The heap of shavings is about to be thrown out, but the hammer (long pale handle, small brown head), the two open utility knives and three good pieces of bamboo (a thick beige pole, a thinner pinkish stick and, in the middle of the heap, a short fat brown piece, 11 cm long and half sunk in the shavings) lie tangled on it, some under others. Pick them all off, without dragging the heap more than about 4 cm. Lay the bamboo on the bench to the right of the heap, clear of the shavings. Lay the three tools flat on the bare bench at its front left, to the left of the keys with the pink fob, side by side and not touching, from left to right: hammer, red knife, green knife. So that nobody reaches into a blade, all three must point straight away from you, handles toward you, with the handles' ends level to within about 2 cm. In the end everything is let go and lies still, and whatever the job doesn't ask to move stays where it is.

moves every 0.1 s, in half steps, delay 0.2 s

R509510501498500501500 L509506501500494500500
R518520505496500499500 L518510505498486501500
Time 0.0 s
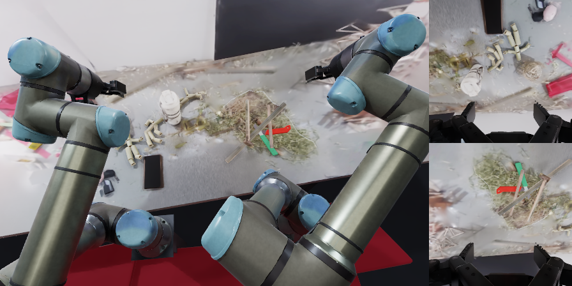C561 R585638388497586551400501492088 L413641376498588548400501493087

R543546511487500500500 L543526509496468499500
R561564514483500499500 L561536512493454498500
R586590519477500499500 L586552519491436497492
R597600522474500498500 L597558522489426497492
R607610525472502498500 L607562525490418495488
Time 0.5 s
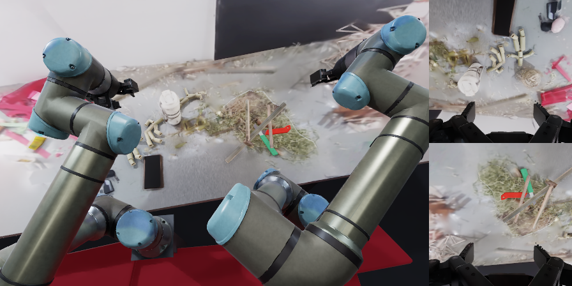C561 R593647390497590544400501492088 L421646378488589544404502470087

R604610524472502498500 L608560522491418492500
R604610524472502498500 L608562522491418492491
R604610524470500499500 L610560522491420490500
R607608525472500498500 L610562524493420490492
R607608525472500498500 L610560524496420489500
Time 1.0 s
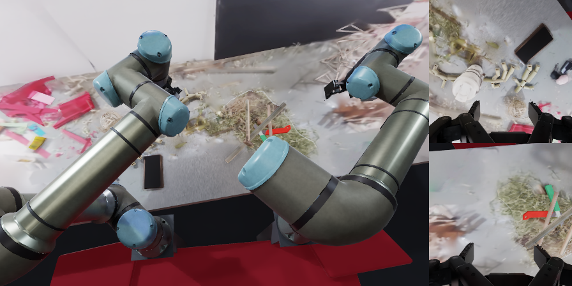C561 R617672395498597523400500492088 L445660383471593522442501419072

R593594521476500497500 L610562524497418490492
R581582518479500498500 L610562522498418488495
R557556513485500499500 L612564523498420488491
R541538510489500499500 L615564524500420487500
R518514505 L619566525503420489492
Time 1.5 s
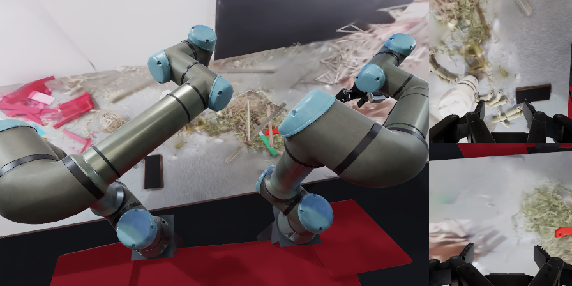C561 R638694400500600503400500492088 L470674388472596500503501400062

R507506502 L620568527505418488500
L624572528507420489492
L624574528507418489495
L626576527508420491492
L627578529508422493500
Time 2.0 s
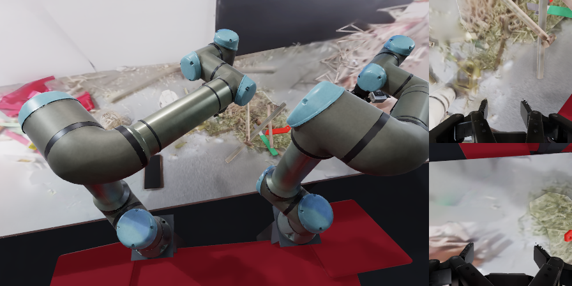C561 R641697401500600500400500492088 L497690394486598489563501422051

L627578529509426495493
L626580527509426495500
L608570524507436496494
L595562522508446498500
L566542515504466499500
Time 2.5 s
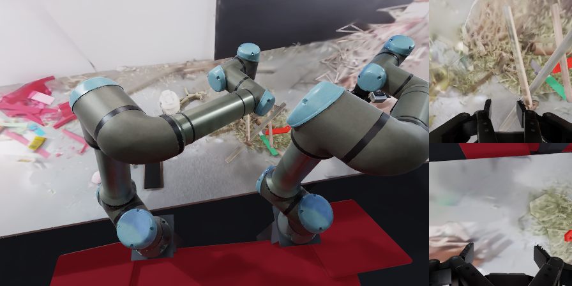C561 R641697401500600500400500492088 L526707401497600491596500473041

L545530511504478499500
L518514505502490499500
L509506501
hold
hold
